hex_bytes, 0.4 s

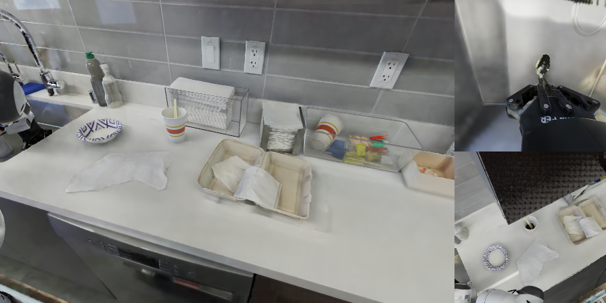R -761 618 745, 4 99 10, 24 -11 97, 8. Camera 667, 2 62 78, 100 -3 0

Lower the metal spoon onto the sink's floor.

7FD7DE8C07EC7FC803F72
